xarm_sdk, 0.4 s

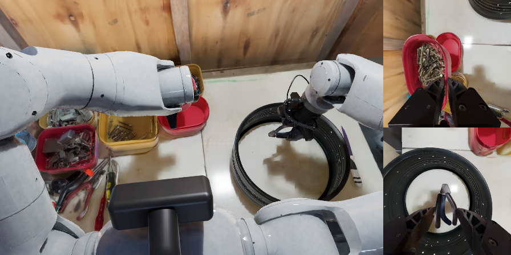R 320 -362 186, 0 14 -99, 100 -1 0, 48. L 415 -2 224, 39 3 -92, -91 -8 -40, 2. Camera -8 -31 888, 46 -4 -89, -9 -100 0
right.set_servo_cartesian([319.7, -361.6, 185.6, 179.9, -8.1, 89.5])
right.set_gripper_position(515)
left.set_servo_cartesian([414.8, -1.7, 224.5, -156.7, -0.2, -84.8])
left.set_gripper_position(22)

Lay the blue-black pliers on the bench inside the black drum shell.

right.set_servo_cartesian([302.3, -393.4, 139.7, 179.8, -8.2, 89.3])
right.set_gripper_position(44)
left.set_servo_cartesian([413.6, -50.2, 186.5, -156.8, -0.1, -84.9])
left.set_gripper_position(0)
